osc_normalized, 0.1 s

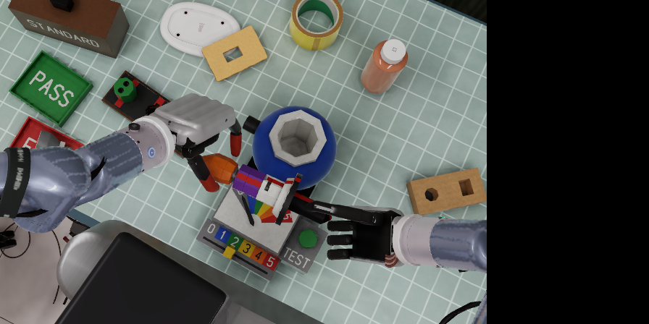R 379 -61 299, -2 100 -4, 12 -4 -99, 25, tips -12 73 144, -28 113 143, -27 76 81, -46 83 80, -63 89 75. L 376 71 293, -22 -69 -69, 95 1 -31, 52, tips 14 57 146, 28 125 143, 26 80 79, 43 81 74, 61 89 69. Camera 230 -36 1109, 19 10 -98, 47 -88 0

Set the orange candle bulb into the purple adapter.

[0.003, -0.002, 0.000, -0.002, -0.117, 0.000, 1.00, 0.000, 0.000, 0.000, 0.000, 0.000, 0.000, 0.000, 0.000, 0.000, 0.000, 0.000, 0.000, 0.000, 0.000, 0.000, -0.008, 0.005, -0.007, -0.058, 0.079, 0.026, -0.15, 0.000, 0.000, 0.000, 0.000, 0.000, 0.000, 0.000, 0.000, 0.000, 0.000, 0.000, 0.000, 0.000, 0.000, 0.000]
